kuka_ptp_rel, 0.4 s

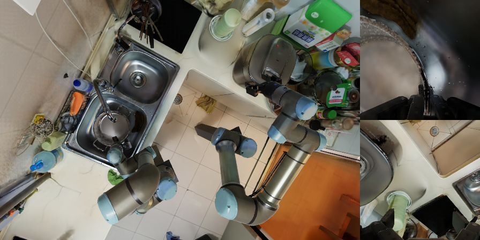R joints 45 -127 111 -96 -71 -41, 373 -323 618, 47 -1 -88, -1 100 -1, 88. L joints 98 -62 151 -182 -91 -76, 297 435 93, 5 -1 -100, -99 9 -5, 7. Camera 478 213 1555, -14 -15 -98, -39 -90 19

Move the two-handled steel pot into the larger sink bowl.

L: PTP_REL {A1 0.05, A2 0.00, A3 -0.05, A4 0.01, A5 0.00, A6 0.05}
L: GRIP(37.9)
